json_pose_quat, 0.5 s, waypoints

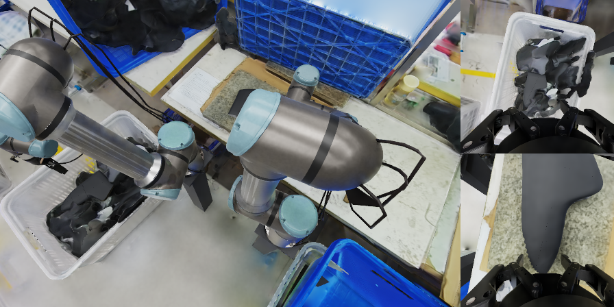R 345 -35 43, 0 0 -100, 98 18 0, 87. L -324 694 -72, 0 0 -100, 9 -100 0, 88. Camera -226 -145 954, 34 23 -91, 57 -82 0
{"right": {"position": [0.345, -0.035, 0.043], "rotation": [0.002, 0.640, 0.768, -0.001], "gripper": 0.087}, "left": {"position": [-0.324, 0.694, -0.072], "rotation": [0.001, 0.999, 0.044, 0.000], "gripper": 0.088}}

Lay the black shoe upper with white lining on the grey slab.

{"right": {"position": [0.350, -0.056, 0.161], "rotation": [-0.003, 0.639, 0.769, 0.000], "gripper": 0.088}, "left": {"position": [-0.323, 0.694, -0.072], "rotation": [0.002, 0.999, 0.043, 0.001]}}
